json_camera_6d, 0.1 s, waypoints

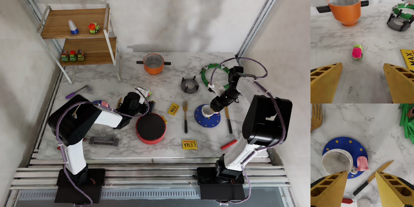R 326 7 899, -10 39 92, 78 -54 31, 55. L -55 -23 935, 40 -40 83, 89 39 -24, 80. Camera 850, 1 -50 -86
{"right": {"position": [0.326, 0.007, 0.899], "rotation": [-0.620, -0.745, 0.246, 0.778, -0.544, 0.314], "gripper": 0.055}, "left": {"position": [-0.055, -0.023, 0.935], "rotation": [0.226, -0.832, -0.506, 0.890, 0.388, -0.239], "gripper": 0.080}}

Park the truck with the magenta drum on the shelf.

{"right": {"position": [0.326, 0.006, 0.899], "rotation": [-0.621, -0.744, 0.245, 0.777, -0.546, 0.312], "gripper": 0.056}, "left": {"position": [-0.063, -0.033, 0.939], "rotation": [0.220, -0.825, -0.520, 0.909, 0.367, -0.199], "gripper": 0.081}}
